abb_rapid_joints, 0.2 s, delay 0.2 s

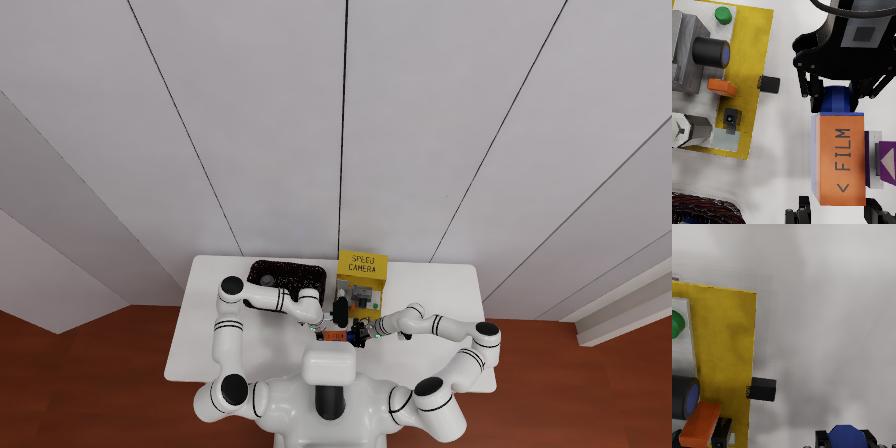R joints 42 79 30 96 82 -39 -44, 253 -63 87, 1 51 -86, -100 -6 -5, 28. L joints -76 -89 -27 -95 -79 68 -182, 250 38 115, -1 -10 -99, -100 -5 1, 51. Camera -96 -8 1435, 52 1 -85, 4 -100 1
T_ROB_R: MoveAbsJ [41.9,79.5,29.7,96.5,81.5,-38.6,-43.6], vmax, fine, tool0;
T_ROB_R: g_MoveTo 28.0;
T_ROB_L: MoveAbsJ [-75.6,-89.0,-27.3,-95.3,-79.0,67.6,-181.5], vmax, fine, tool0;
T_ROB_L: g_MoveTo 51.3;

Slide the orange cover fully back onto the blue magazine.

T_ROB_R: MoveAbsJ [17.0,64.3,27.9,108.7,62.3,-10.0,-56.2], vmax, fine, tool0;
T_ROB_R: g_MoveTo 0.2;
T_ROB_L: MoveAbsJ [-76.5,-85.9,-29.3,-98.5,-80.7,68.9,-182.8], vmax, fine, tool0;
T_ROB_L: g_MoveTo 51.6;
